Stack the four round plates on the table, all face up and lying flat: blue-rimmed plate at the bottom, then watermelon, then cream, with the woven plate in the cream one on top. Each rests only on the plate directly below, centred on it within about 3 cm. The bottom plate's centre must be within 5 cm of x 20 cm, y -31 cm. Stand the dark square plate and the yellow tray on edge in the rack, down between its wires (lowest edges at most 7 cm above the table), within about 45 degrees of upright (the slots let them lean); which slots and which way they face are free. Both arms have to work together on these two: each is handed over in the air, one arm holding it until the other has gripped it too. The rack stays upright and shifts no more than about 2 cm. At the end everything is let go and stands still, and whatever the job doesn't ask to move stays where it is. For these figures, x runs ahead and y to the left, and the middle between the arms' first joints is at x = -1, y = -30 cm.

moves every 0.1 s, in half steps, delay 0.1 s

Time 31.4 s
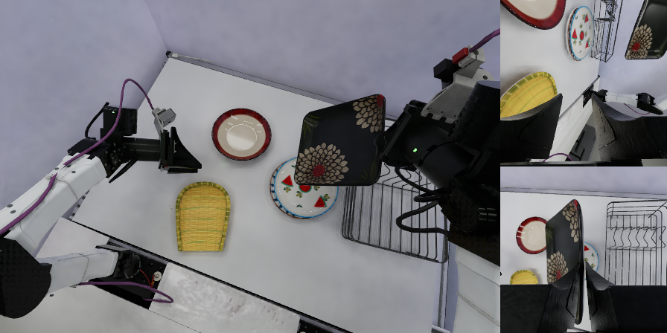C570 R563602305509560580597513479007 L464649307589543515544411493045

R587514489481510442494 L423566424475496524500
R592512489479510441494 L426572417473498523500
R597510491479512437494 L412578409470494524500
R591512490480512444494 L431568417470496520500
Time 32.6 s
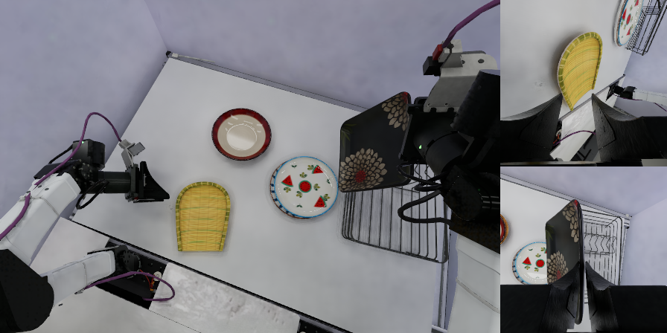C570 R577600306530557576595473483007 L439668290577561517563422498045

R626510520473520419494 L499536435471504497500
R635510524473522415494 L502522444474502495500
R639510526470524411494 L502520444472500495500
R623512511472524423495 L503518447472500495500
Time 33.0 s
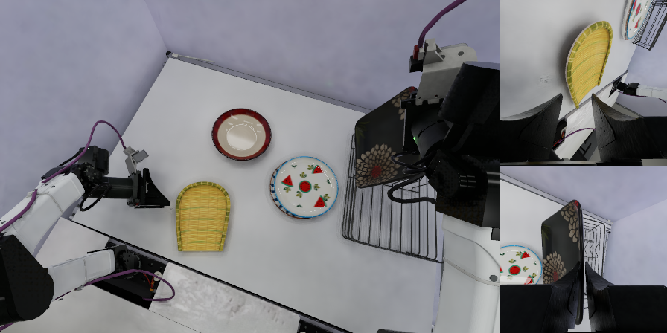C570 R584601311541553574587454485006 L438672287577562513563422498045

R621520506468528426495 L503518447472498495500
R617520495467530430495 L503518447469498496500
R616516492468530432495 L503518447469498496500
R606514486469530439495 L503516447470498494500
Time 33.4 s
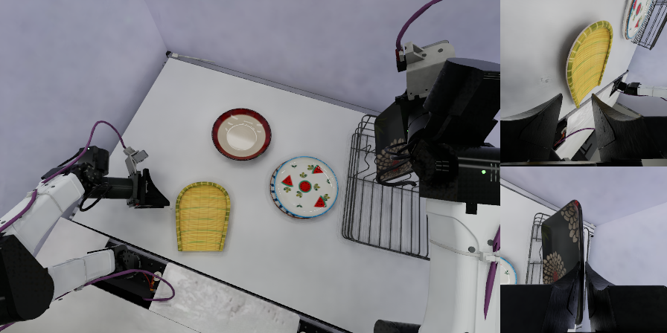C570 R591604317551547572577438486006 L438672287577562513563422497045

R602514480469530444495 L503516447470498494500
R595512475469532446495 L503516447470498494500
R591512473469532446495 L503516447470498494500
R591514473468532447495 L505516448470498494500
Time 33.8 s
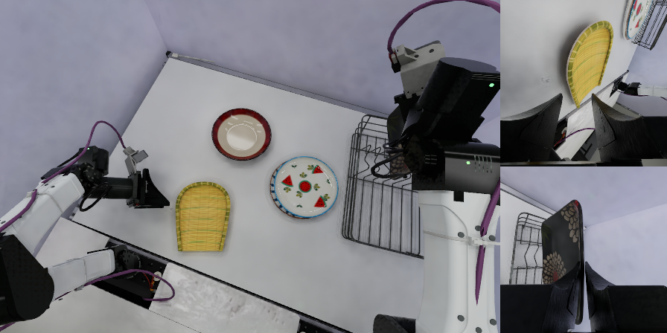C570 R595604319557542571570430486006 L438672287577562513563422497045

R590518471467532449495 L505516448470498494500
R589520468466534451495 L505516448470498494500
R586516465466534451495 L505516448470498494500
R581514462467534456495 L505516448470498494500
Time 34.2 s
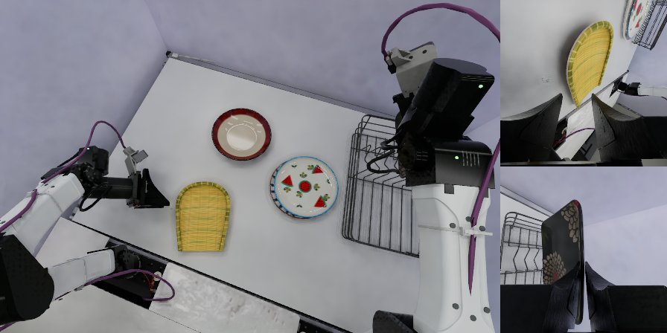C570 R598606321561539569564424487006 L438673287577562513563422497045

R576510458470532459495 L503514451472500495500
R571510456471530462495 L503506462477500497500
R569506455472530464495 L502500475486500498500
R568506453472530464495 L503498482490500498500
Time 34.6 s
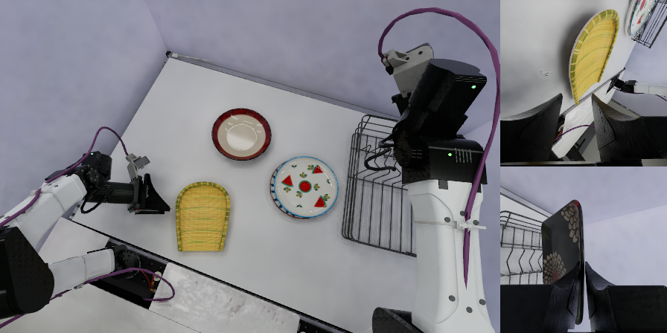C570 R600607322562538568561422487006 L438675283578562509562422504045

R568500451472530464495 L503498484492500499500
R568500451472530464495 L503498484492500499500
R567502450471532466495 L503498484492500499500
R567502450473532467495 L502498486492500499500
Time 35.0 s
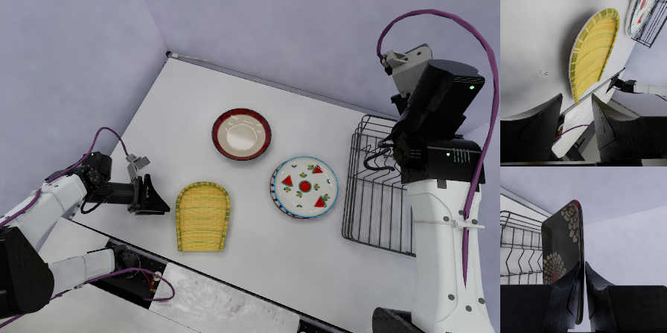C570 R600607323563538568561422487006 L438675283578562509562422504045

R567502450473532467495 L502498486492500499500
R567502450473530467495 L502498486492500499500
R567502450473530467495 L502498486492500499500
R567502450473532467495 L502496486492500499500
R567502450473530467495 L502498486492500499500
R566502452473530467495 L502498490
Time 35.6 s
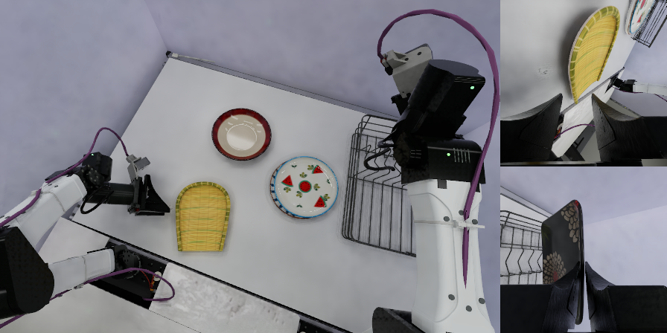C570 R600607323563538568561422487006 L438675282578562508562421506045

R566502452473530467495 L501500492
R566502452473530467495 L500500494
R566502452473530467495 L500500494
R567502450473530467495 L500500494
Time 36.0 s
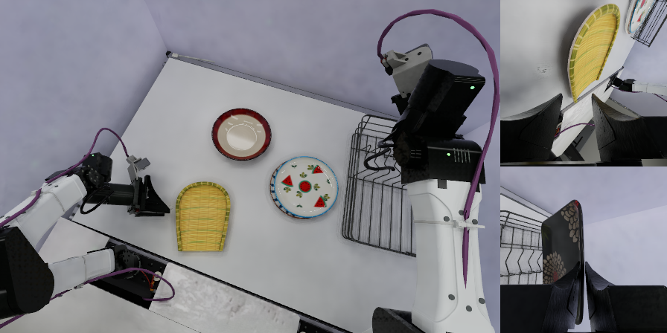C570 R600607323563538568561421487006 L438674282578562507561421506045

R563502453473530467495 L500500494
R554500455474528469495 L500500494
R542498461477524473495 L500500496
R534496465479522474495
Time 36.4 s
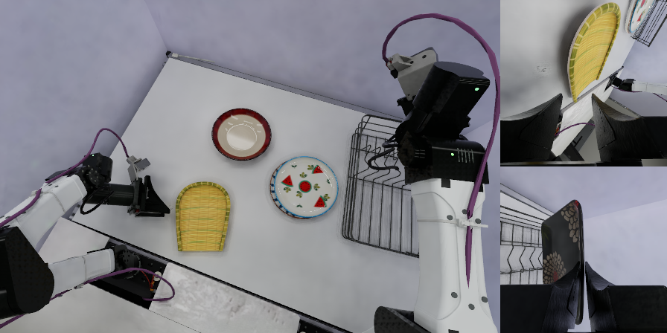C570 R604608321567537565557419488006 L438674281578562507561421507045

R532496466480522474495
R534496465480522474495
R534496465480522474495
R533496464480522474495
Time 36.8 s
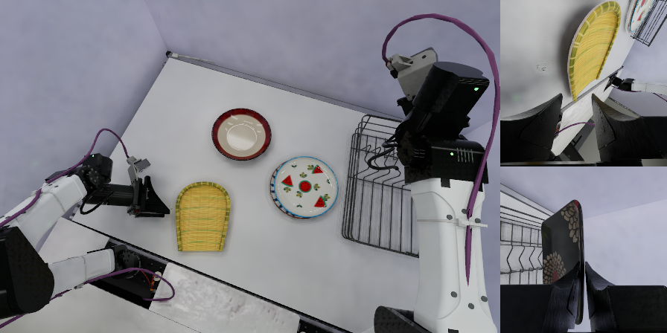C570 R604608321567537565557419488006 L438674281578562506561421507045

R533496464480522474495
R533494464480522474495
R533494464480522474495
R533492464480522474495
